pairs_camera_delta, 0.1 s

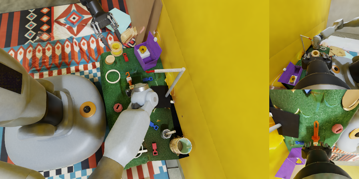R -9 -6 871, -15 -16 97, -95 30 -10, 51. L -76 -175 605, 47 83 31, -82 54 -20, 50. Camera 848, 0 -35 -94

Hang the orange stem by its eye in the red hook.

R: position x=-3 y=-2 z=+8 rotation rx=+0.1 ry=-0.3 rz=+0.0 grip=-1 | L: position x=+0 y=+0 z=+0 grip=-11
